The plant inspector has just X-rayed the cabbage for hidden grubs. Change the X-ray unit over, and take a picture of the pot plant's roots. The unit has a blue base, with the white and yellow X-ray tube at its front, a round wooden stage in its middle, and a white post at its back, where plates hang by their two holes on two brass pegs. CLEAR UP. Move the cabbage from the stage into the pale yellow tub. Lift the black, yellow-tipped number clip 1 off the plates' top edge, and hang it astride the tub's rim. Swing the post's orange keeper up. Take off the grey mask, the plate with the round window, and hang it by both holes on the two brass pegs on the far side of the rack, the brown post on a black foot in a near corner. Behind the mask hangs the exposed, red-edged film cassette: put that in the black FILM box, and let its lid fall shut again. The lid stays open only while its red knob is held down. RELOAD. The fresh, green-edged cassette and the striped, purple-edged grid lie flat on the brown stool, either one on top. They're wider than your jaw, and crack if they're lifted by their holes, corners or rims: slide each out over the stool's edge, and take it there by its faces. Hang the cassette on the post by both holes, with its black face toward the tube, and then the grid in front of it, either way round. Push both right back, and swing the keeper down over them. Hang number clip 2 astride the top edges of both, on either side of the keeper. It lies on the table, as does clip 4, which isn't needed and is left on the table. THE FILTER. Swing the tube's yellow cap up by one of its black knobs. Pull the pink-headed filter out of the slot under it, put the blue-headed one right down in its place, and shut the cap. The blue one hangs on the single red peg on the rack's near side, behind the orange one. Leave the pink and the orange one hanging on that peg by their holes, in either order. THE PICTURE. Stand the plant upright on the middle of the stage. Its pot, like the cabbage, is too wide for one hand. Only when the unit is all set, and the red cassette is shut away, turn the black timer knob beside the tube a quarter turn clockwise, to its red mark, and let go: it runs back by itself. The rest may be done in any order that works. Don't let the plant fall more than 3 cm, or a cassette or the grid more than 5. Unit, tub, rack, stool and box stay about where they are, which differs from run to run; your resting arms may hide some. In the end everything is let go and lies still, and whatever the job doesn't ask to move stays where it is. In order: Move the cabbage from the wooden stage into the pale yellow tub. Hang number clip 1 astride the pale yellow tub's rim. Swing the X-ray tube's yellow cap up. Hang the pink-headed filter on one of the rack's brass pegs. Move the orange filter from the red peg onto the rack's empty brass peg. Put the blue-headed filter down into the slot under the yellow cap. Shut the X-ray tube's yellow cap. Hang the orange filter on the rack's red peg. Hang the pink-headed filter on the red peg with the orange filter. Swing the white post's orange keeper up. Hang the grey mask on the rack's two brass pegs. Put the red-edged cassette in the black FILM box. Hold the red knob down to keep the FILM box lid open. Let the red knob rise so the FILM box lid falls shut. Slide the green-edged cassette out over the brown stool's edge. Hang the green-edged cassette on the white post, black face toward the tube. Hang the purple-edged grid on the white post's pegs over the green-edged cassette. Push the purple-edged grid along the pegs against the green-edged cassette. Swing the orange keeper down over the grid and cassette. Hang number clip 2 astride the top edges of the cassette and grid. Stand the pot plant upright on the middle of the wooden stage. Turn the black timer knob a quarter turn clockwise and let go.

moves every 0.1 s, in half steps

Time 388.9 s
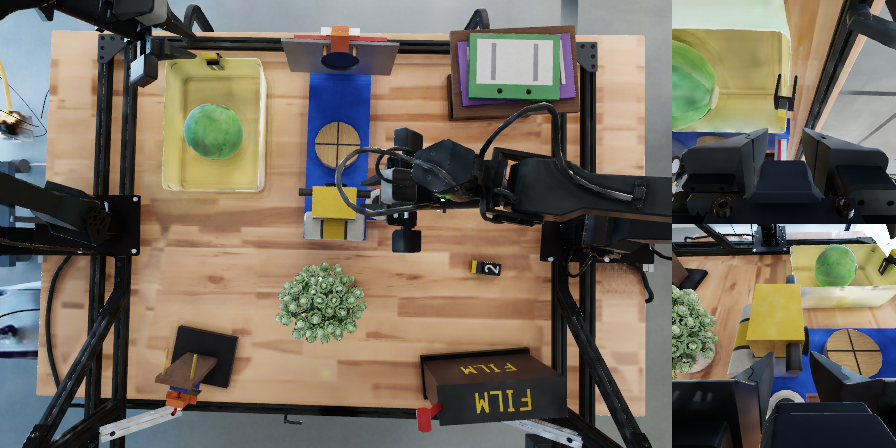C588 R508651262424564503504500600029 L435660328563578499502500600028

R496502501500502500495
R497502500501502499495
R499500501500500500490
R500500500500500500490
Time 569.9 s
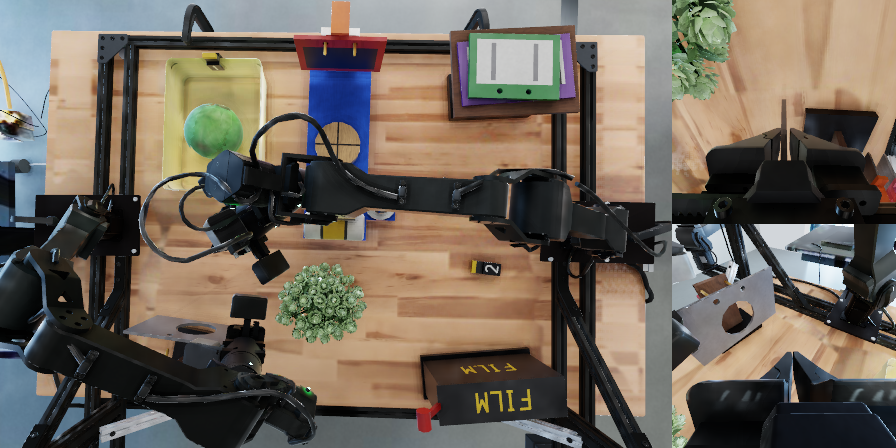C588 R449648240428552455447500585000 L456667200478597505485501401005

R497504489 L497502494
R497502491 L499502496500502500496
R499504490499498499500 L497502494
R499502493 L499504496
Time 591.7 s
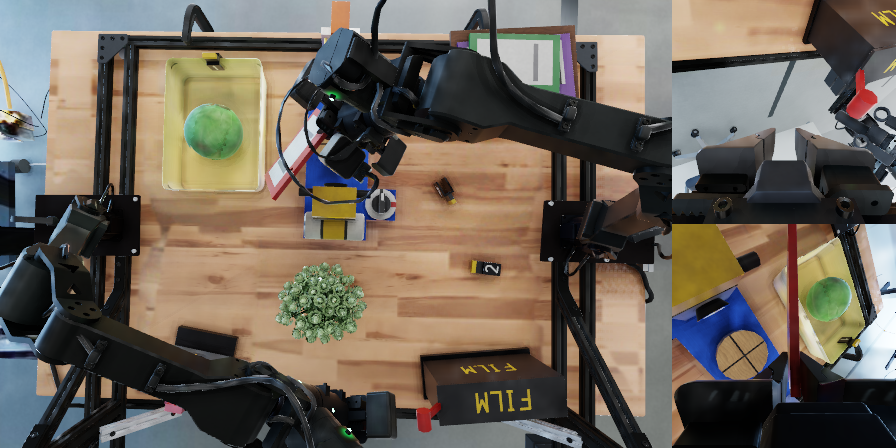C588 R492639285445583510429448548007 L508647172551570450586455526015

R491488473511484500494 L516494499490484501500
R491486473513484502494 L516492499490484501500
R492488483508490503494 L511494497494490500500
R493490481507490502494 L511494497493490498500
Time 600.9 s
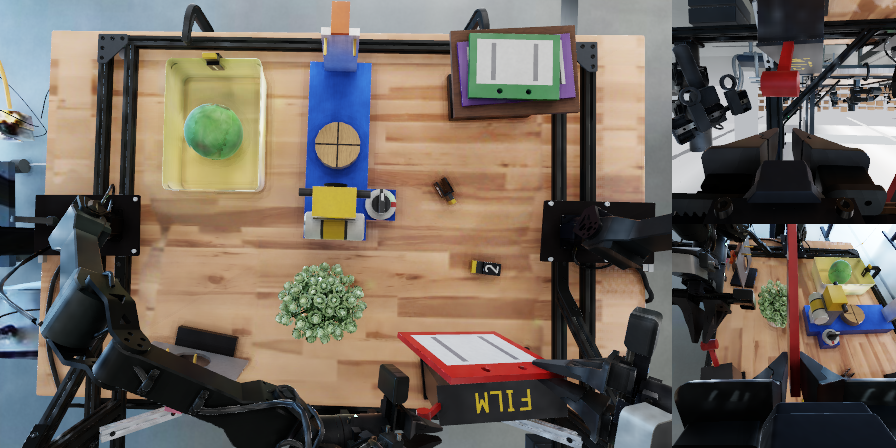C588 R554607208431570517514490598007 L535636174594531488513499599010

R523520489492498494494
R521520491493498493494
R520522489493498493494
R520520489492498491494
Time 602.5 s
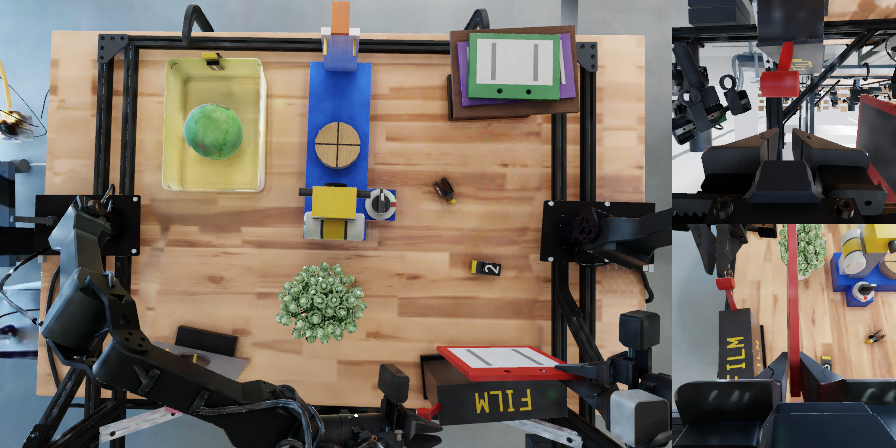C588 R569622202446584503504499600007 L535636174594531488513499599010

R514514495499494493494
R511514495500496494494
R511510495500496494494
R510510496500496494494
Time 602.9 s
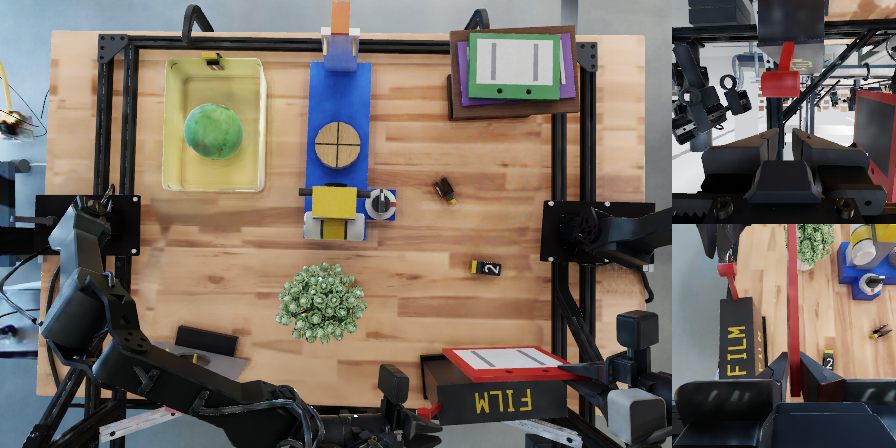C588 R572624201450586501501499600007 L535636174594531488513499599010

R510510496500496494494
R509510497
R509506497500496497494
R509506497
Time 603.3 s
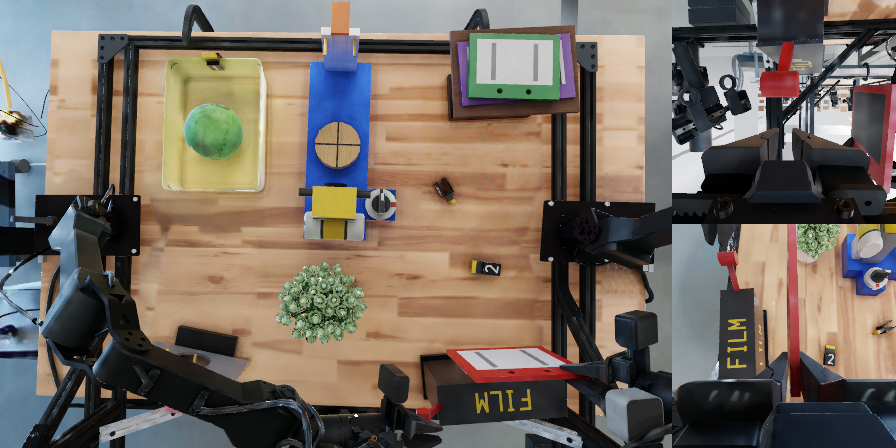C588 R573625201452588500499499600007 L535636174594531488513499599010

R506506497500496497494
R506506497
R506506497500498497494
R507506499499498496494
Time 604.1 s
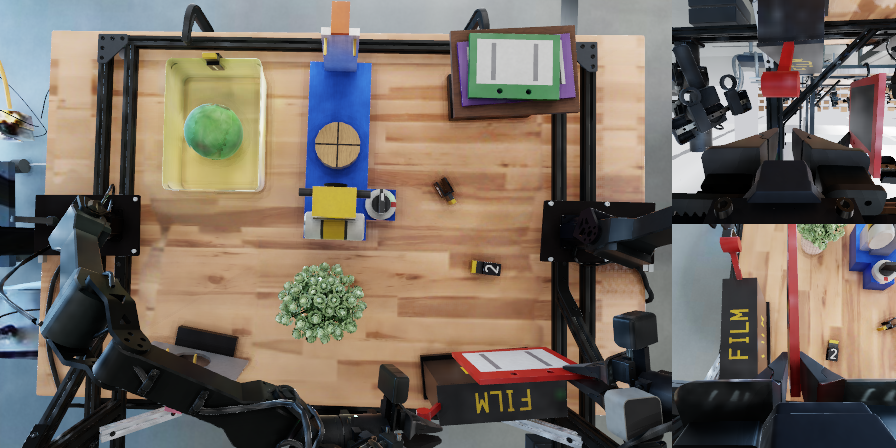C588 R576627200455589499496500600007 L535636174594531488513499599010

R506506497
R507506499500498497494
R506504497500498497494
R503504500
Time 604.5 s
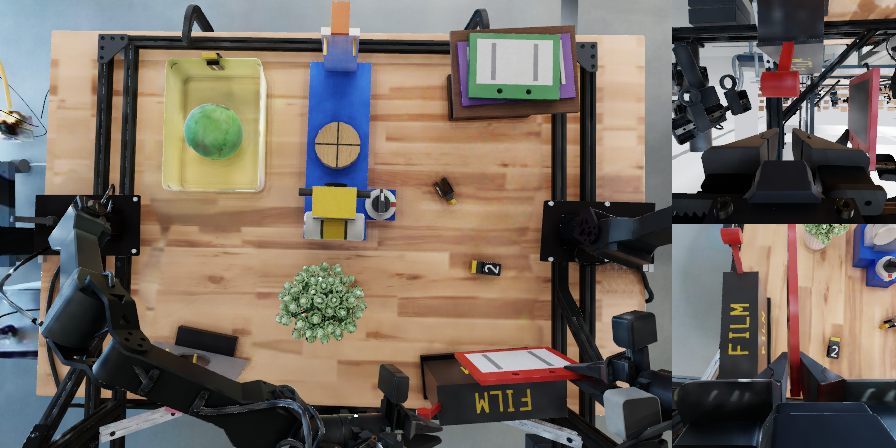C588 R577628200457590498494500600007 L535636174594531488513499599010

hold
hold
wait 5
L499510499
L497524497
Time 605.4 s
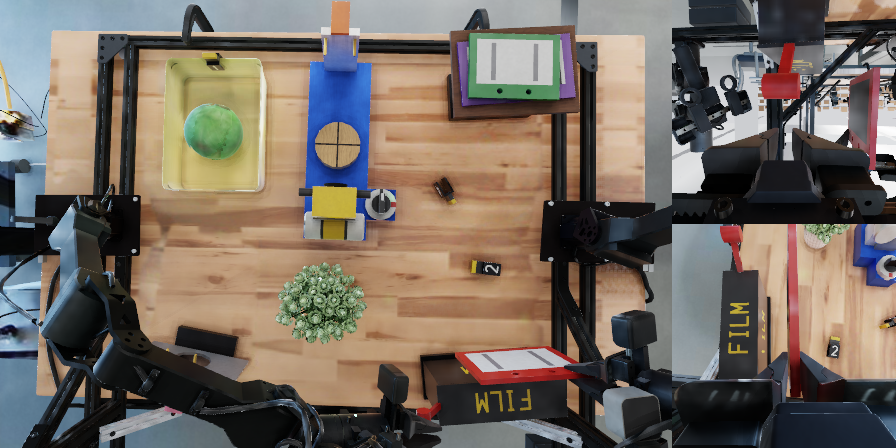C588 R577629200457590498494499600007 L535637174594530487513499599010

L497532500
L497528500
L494524500
L489528500
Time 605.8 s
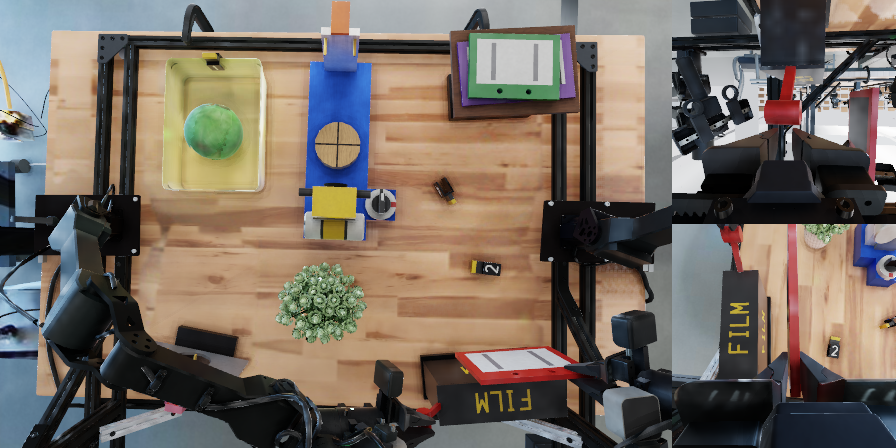C588 R577629200457590498494499600007 L534642174594530487513499599010

L486526500
L489526500
L489532500
L489534500
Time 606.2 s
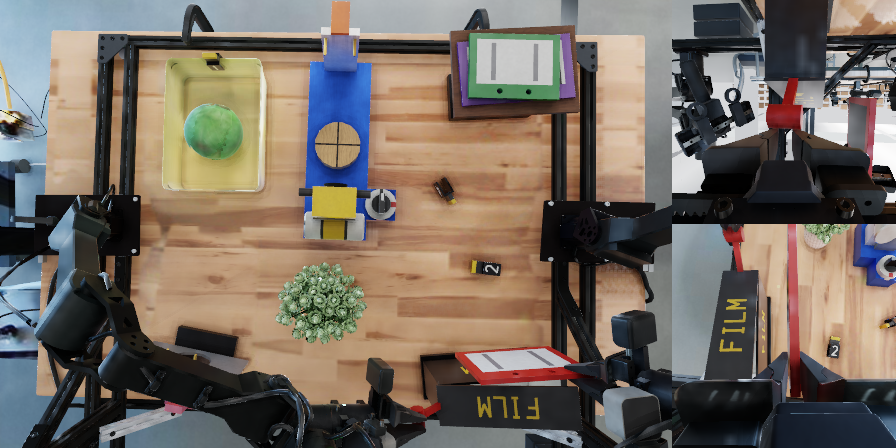C588 R577629200457590498494499600007 L531645173595529487513500599010

L492536500
L496536501
L499534501
L497528500
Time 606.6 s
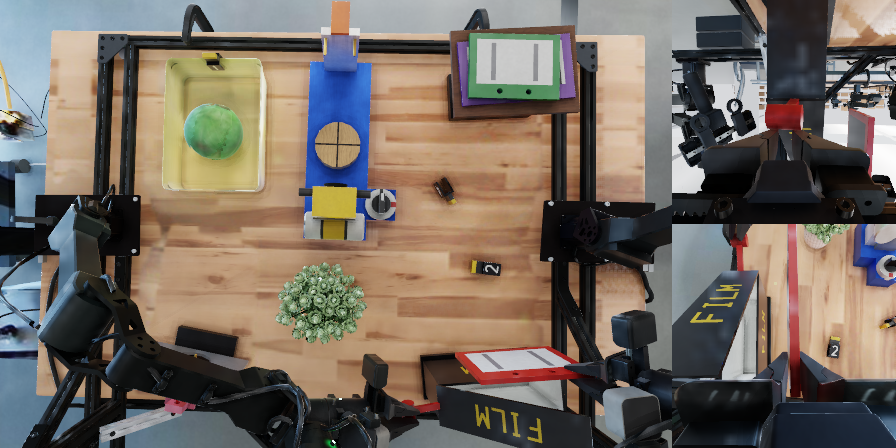C588 R577629200457590498494499600007 L530650173595530487514499599010

L500524503
L501520501
L504520502
L504518502
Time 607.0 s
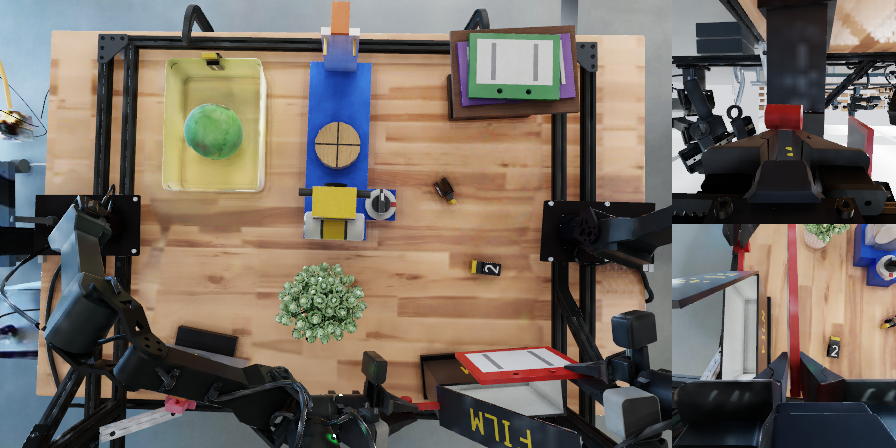C588 R577629200457590498494500600007 L531654173595530487513499599010

L503518500
L501514501
L503512503
L501512501
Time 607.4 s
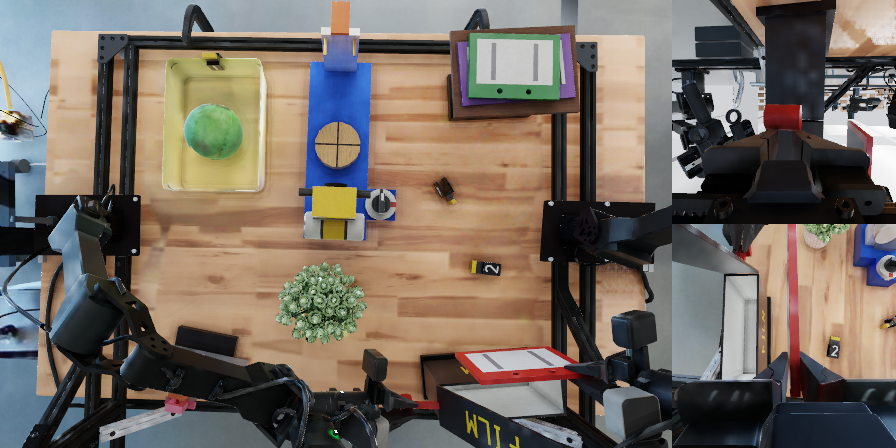C588 R577629200457590498494500600007 L531656173595530488513499599010

L504512502
L504512502
L503508500
L503510500
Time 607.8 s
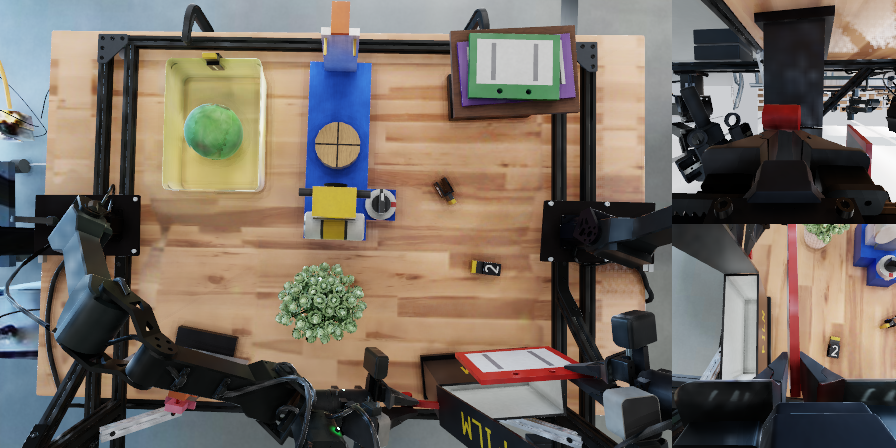C588 R577629200457590498494500600007 L532657174595530488513499599010

L503510500
L504512502
L504510502
L503510500
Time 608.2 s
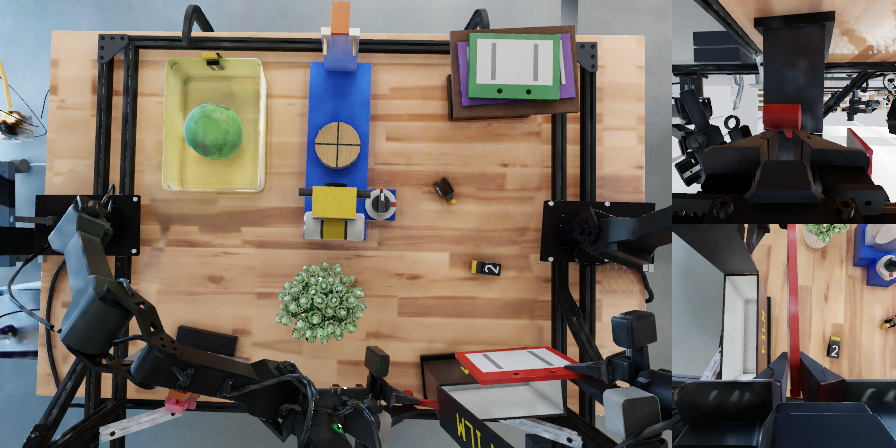C588 R577629200457590498494500600007 L532659174595530488513499599010

L503508500
L503506500
L501506501
L501504501
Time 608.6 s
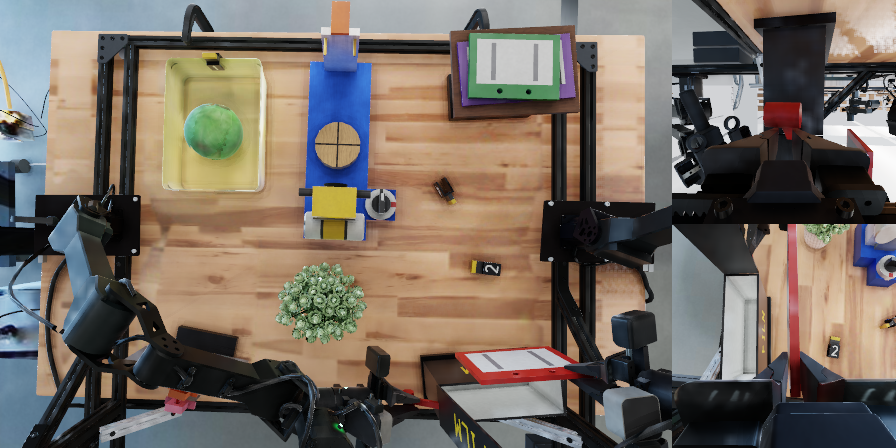C588 R577629200457590498494500600007 L533659174595530488513499599010

L501504501
L501504501
L501504501
L500506503
L500504503
L501506501
L500504500
hold
L500506503
L501506501
L500506503
L499504501
L500506503
L500504500
L500504500
L500506500
R505500476489498500494 L500506500
R507502455477498499494 L500504503
R510502441472498496494
R510502441472500496494 L500506500
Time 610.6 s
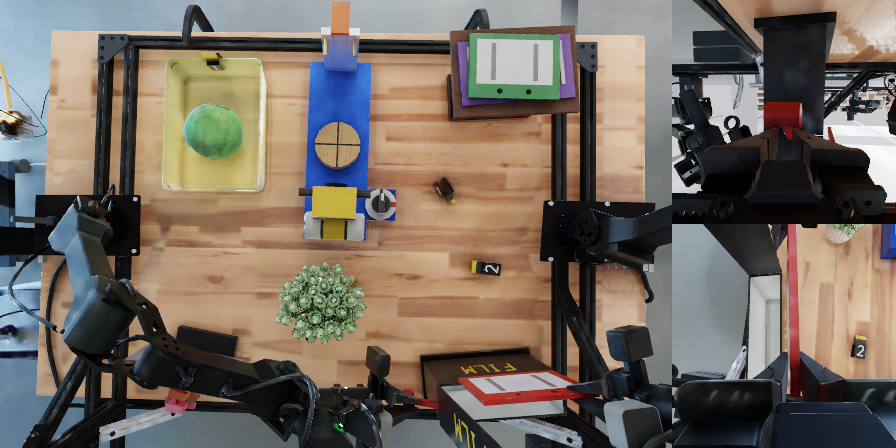C588 R578629191458589484493514599007 L533659173595530488513500599010

R505516453479500498494 L500504500
R502530468487500498494 L501504501
R499542482 L500506503
R498546486 L501502501
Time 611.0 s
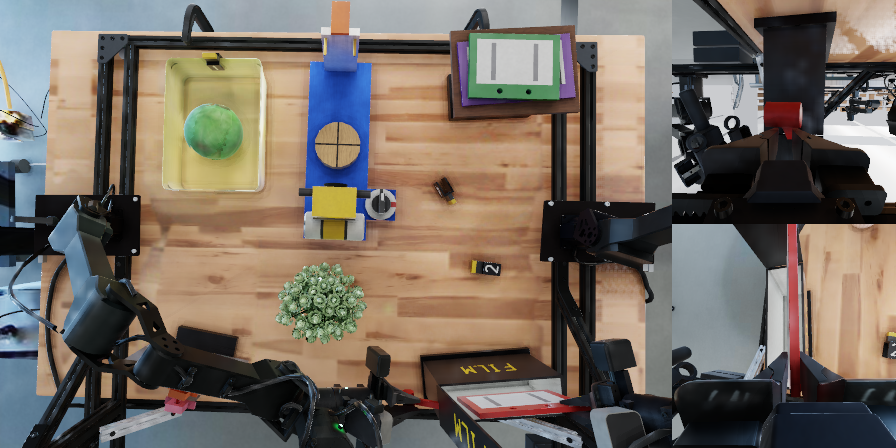C588 R578635185459588477493522597007 L533659173595530488513500599010

R499558484 L500506503
R498568483 L500506503
R499554487 L500506503
R497552489 L500506500
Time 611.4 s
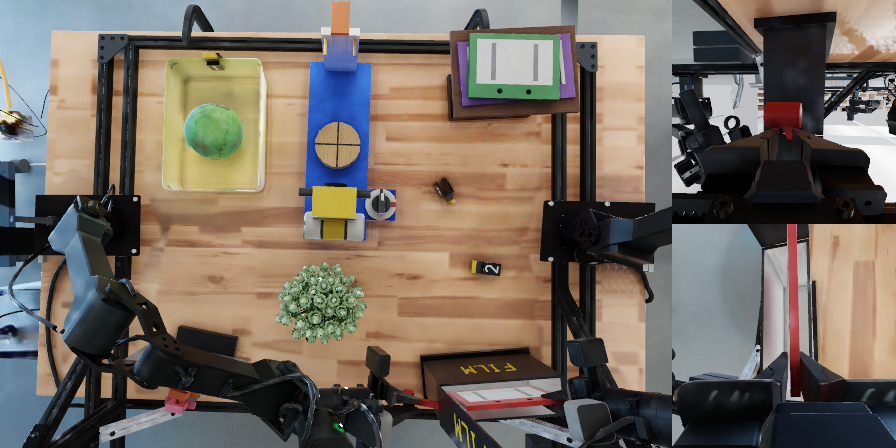C588 R578646182459588477493522597007 L533659173595530488513500599010

R499560484 L500504500
R499546490 L500504503
R499530493 L500504503
R499530493 L500506500
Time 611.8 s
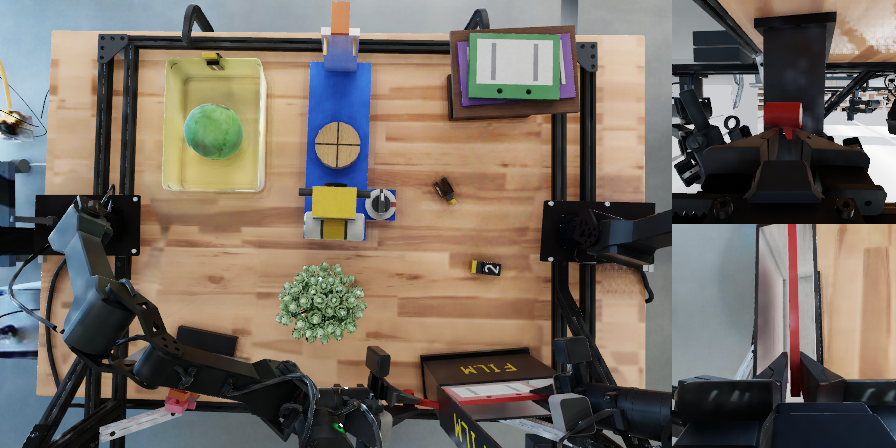C588 R578655180459588477493522597007 L533659173595530488513500599009

R500538492 L500504500
R500536492 L500504503
R500522494499500501514 L500506503
R501508499499500501514 L500506500
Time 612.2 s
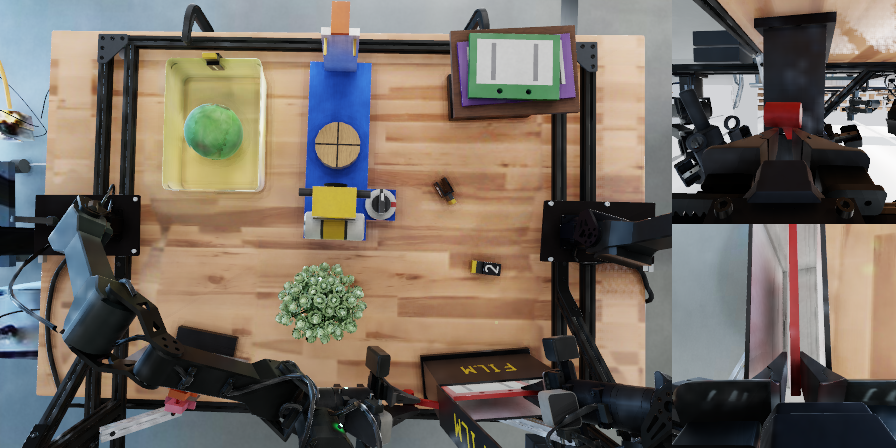C588 R578660179458588476493523597012 L533659173595530488513500599009

R499502501500500500512 L501504501
L500504503
L500506503
R503502503 L500506503
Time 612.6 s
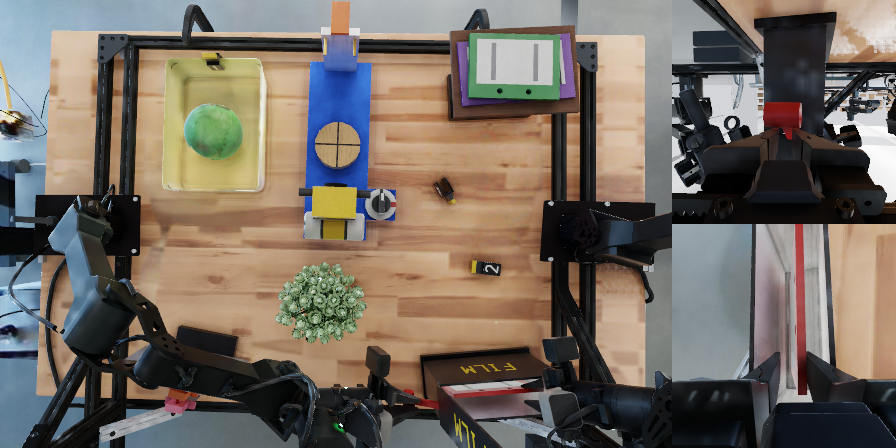C588 R578660178458588476493523597019 L533659173595530488513500599009

R503502503 L500506503
R500472508 L501504501
R497442517 L500506503
R500430541 L500506503
R501434559 L501506501
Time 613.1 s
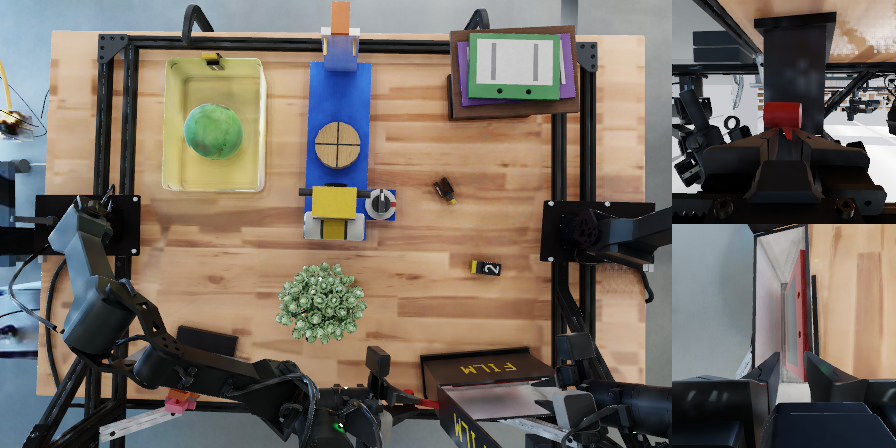C588 R578650184458588477493522597020 L533659173595530488513500599009

R502450569 L500504500
R502464569 L500504503
R501472565 L500506503
R500484538 L501506501
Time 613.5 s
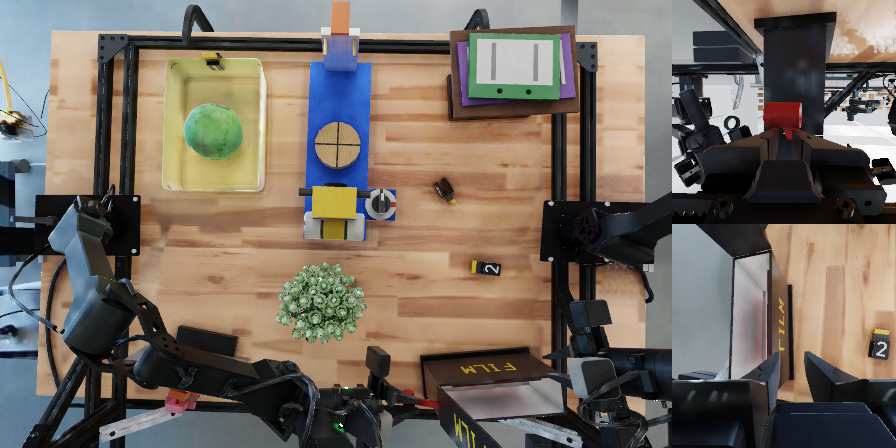C588 R578643197459588477493522597020 L533659173595530488513500599009

R502486531 L500506500
R501484533
R501482535501500501500 L500506503
R501488530 L500506500
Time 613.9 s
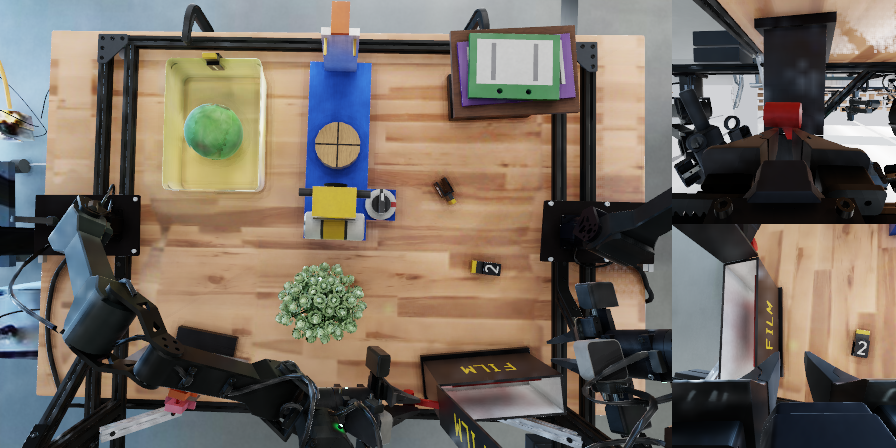C588 R578640203458588477493522597020 L533659173595530488513500599009

R501490521 L500504503
R501494513 L500504503
R501494510 L500504503
R500494511 L500504503
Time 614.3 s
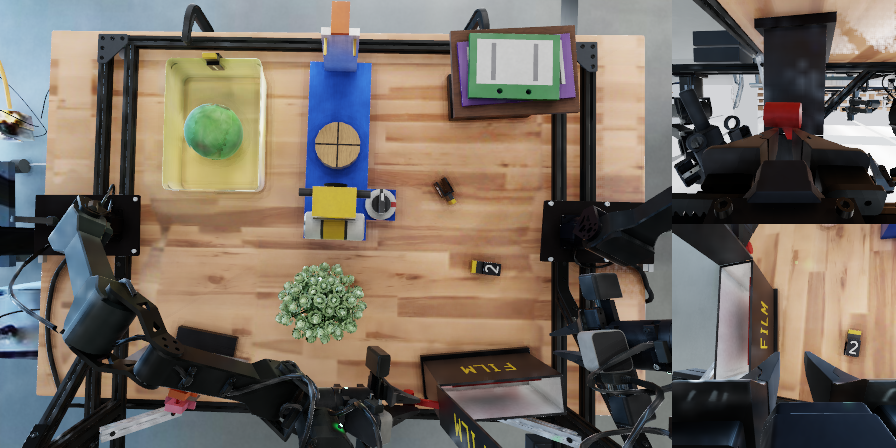C588 R578639206458588477493522597020 L533659173595530488513500599009

R500494511 L501502501
R500496508 L501504501
R501496507 L500504503
R500496508 L500504503
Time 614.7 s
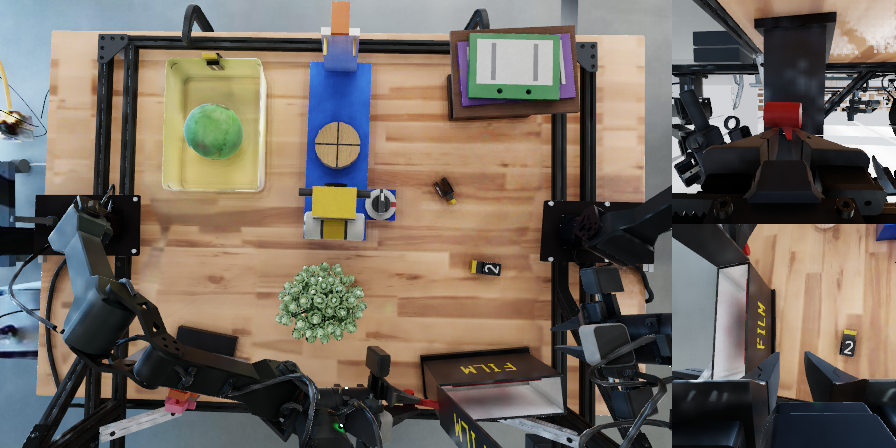C588 R578638208458588477493522597020 L533659173595530488513500599009

R500494508
R500496506
hold
hold
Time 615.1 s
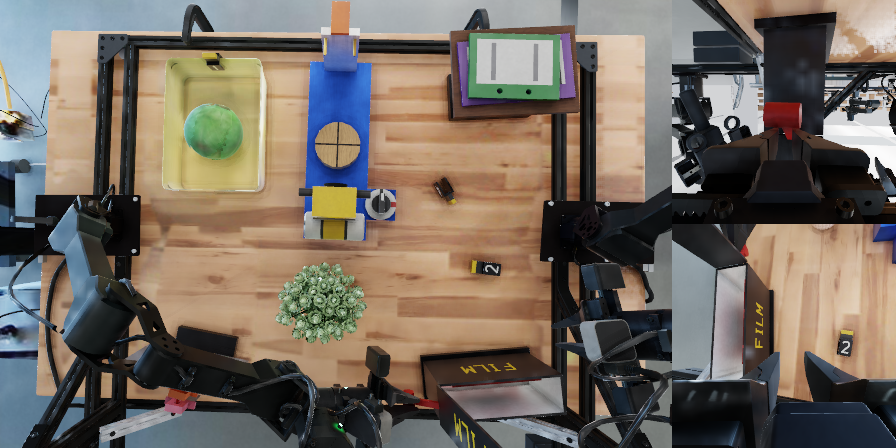C588 R578637209458588477493522597020 L533659174595530488513500599009

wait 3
R505500511500502497500 L496490501
R508498523502502496500 L492478500
R509500530503502494500 L489472500
R509500527503500494500 L490466498
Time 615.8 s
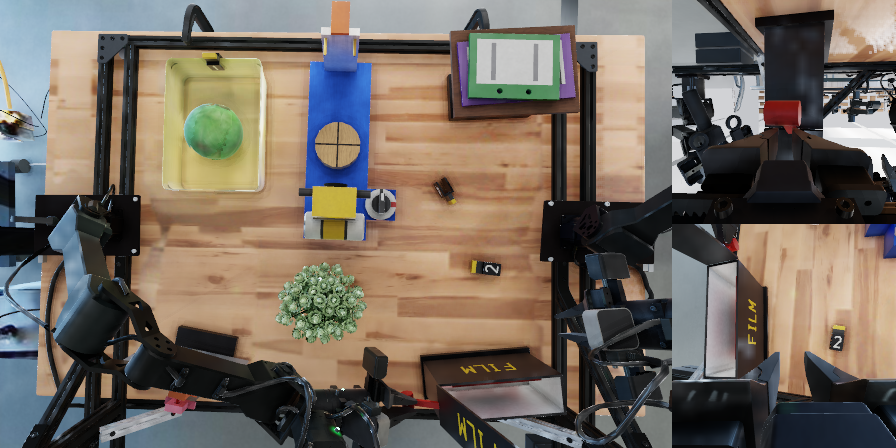C588 R580637213461589478495521598020 L531657173594531488514499599009

R506502527503500494506 L493472498
R505504528504500496506 L499476499
R503504530506502494500 L500478500
R503504530506502494500 L501476501
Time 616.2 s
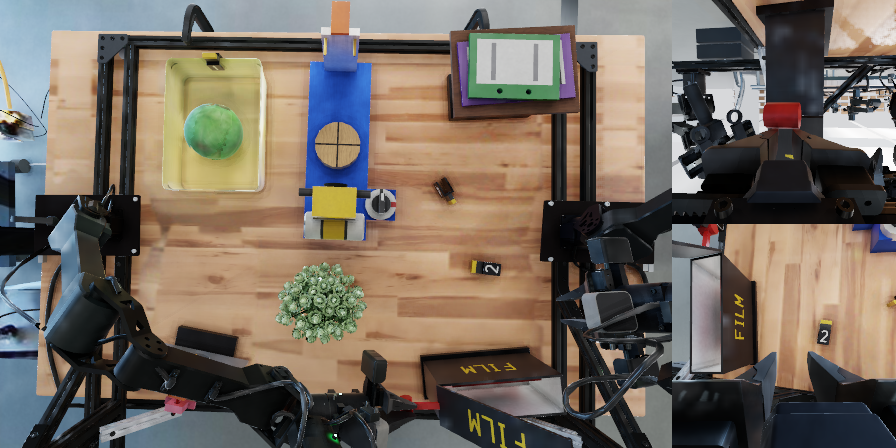C588 R581638219464591481496518598025 L530654173594531488514499599009

R503504530506502494500 L501476501
R503504530504500496500 L501476499
R503504530504500496500 L501474499
R504504524504502496500 L501480501
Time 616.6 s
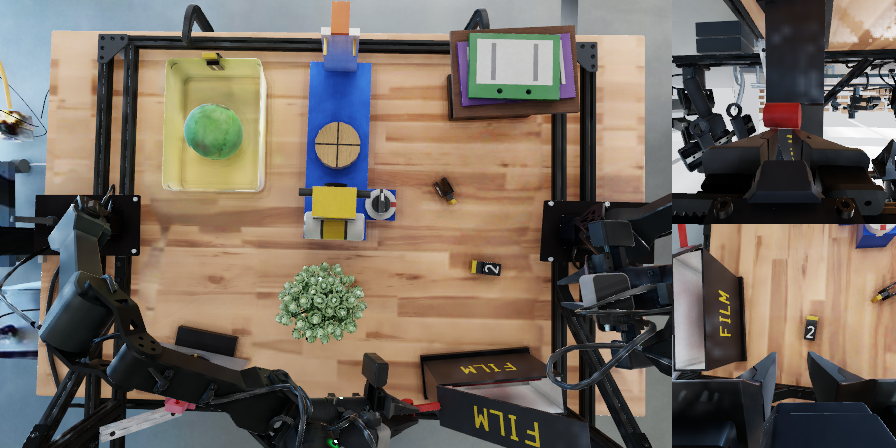C588 R581638225467593484497516599025 L530651173594531488514499599009

R504506524504502496505 L504478502
R501504527506502497505 L506478500
R501506530507500496500 L507476502
R503506530506500494500 L507478502
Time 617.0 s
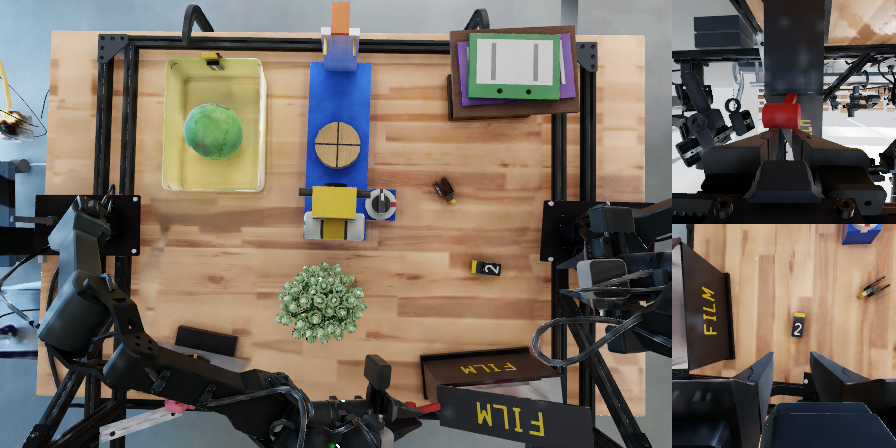C588 R582639230469594488498512599029 L531648174594531488513499599009

R503506530506502494500 L508474500
R502506528507500496500 L507478502
R501506527507500496500 L507478502
R502506528504500496500 L506478500
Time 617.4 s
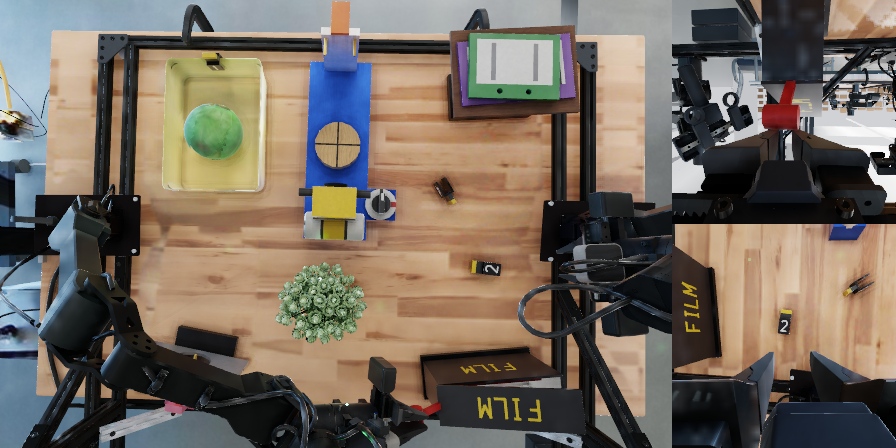C588 R582640236471596492499508600029 L533644174594531488513499599009

R503506530506500494500 L506478500
R502506531506502494500 L504478502
R501506530506500494500 L504476502
R501506530504502496500 L504478502
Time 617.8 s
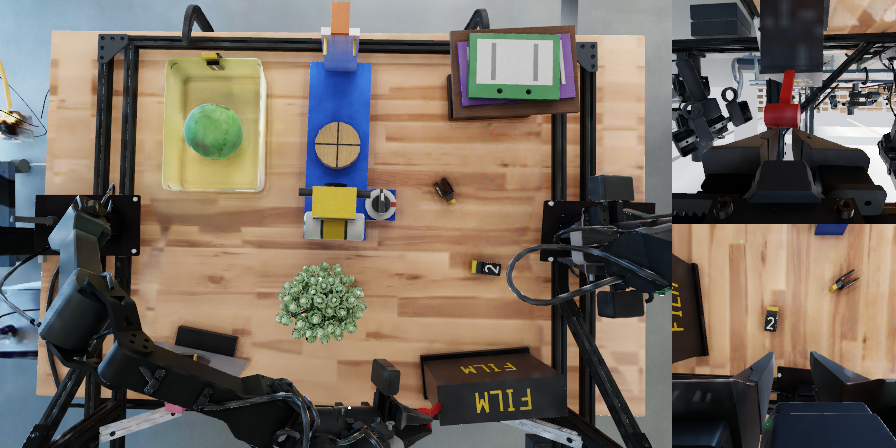C588 R582640241474596495500505600029 L534642174594531488513499599009

R502506526503500494500 L503478500
R502504526503500494507 L498476504
R502502528504500496507 L493474513501498499500
R503502530504500496500 L490472512
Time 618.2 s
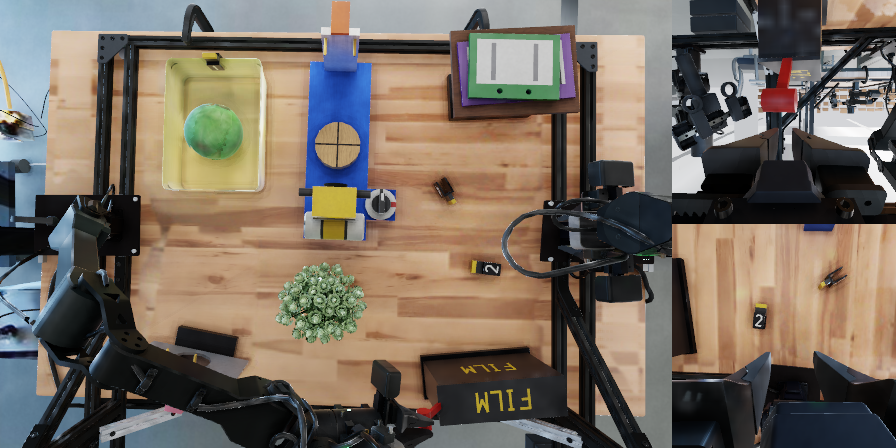C588 R583641247476597497500503600035 L533638175594531488513499599009

R503504530503500494500 L490472515504498499500
R501504530503500494500 L490474515
R501504524 L491478511
R504502524502500496500 L498488518504500499500
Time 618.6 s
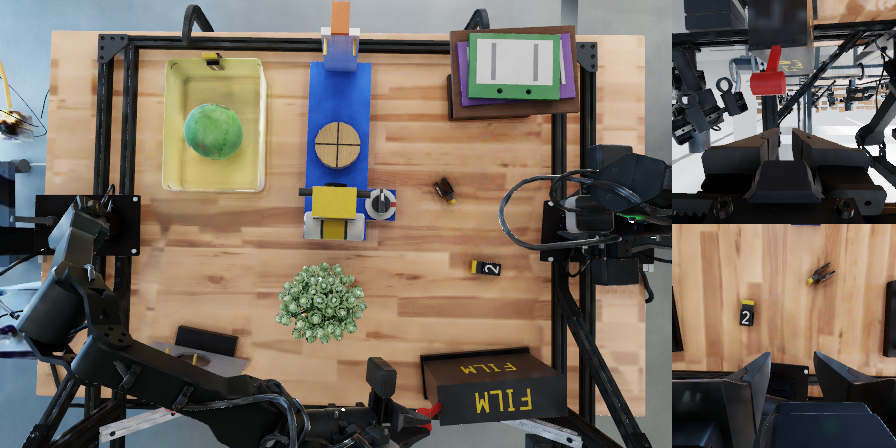C588 R583641252479598499500501600036 L531635178594532490512496599009

R504502527 L504494527507498499500
R505502528503500497500 L508500531508498500500
R505502528503500497500 L508498528508498500500
R505502528502500496500 L508496528507498499500
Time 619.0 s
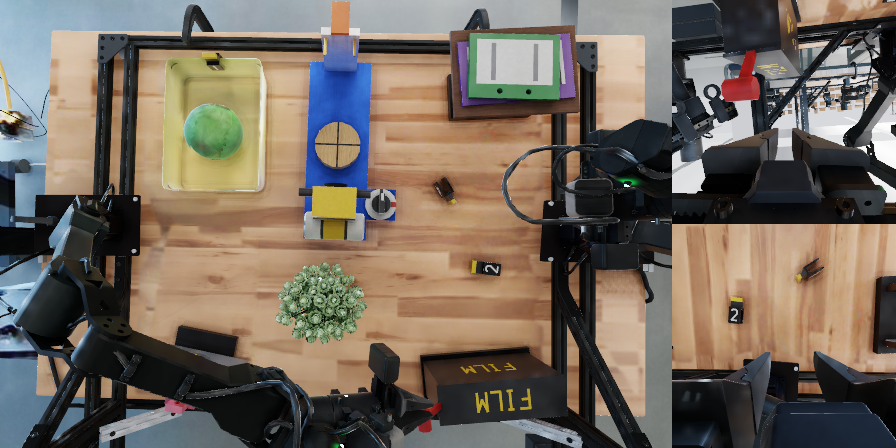C588 R584642257481598501501499600036 L532636184594533493511490599009

R505502528502500496500 L508496528507498499500
R502500523 L506498524
R505500523502500496507 L506496524504500499508
R506500524502500496507 L505498526507500499508
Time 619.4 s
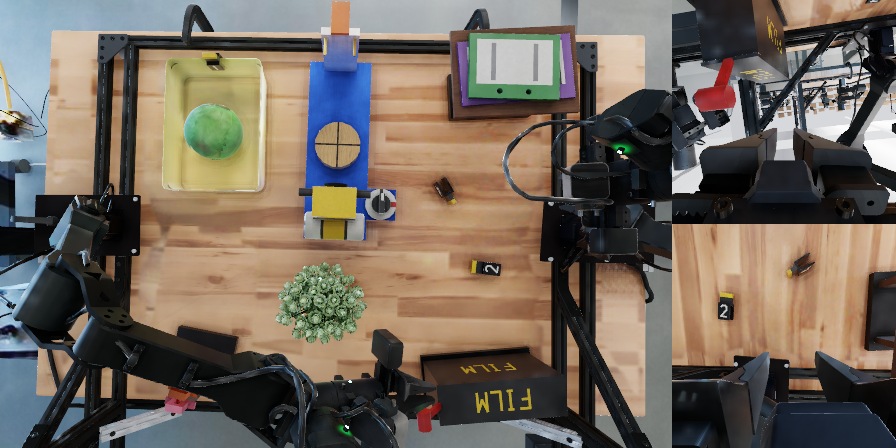C588 R585642262484599501500499600040 L533637189594534494511486598014

R508500528 L509496530509498497505
R508500528 L509496530509498497500
R509502527500500497500 L508494531507498499500
R506500527 L506496530507498499500
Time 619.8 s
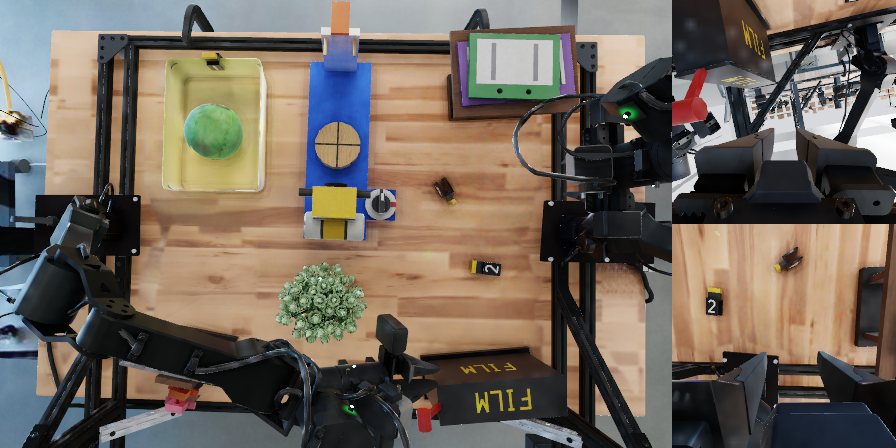C588 R586642268485599501500499600042 L535638195594534497510480597016

R506500527500500497500 L508494531507498499500
R508500526 L506498527507500499500
R509500524500498497500 L508496526507500499500
R511500526 L508494528509498497500
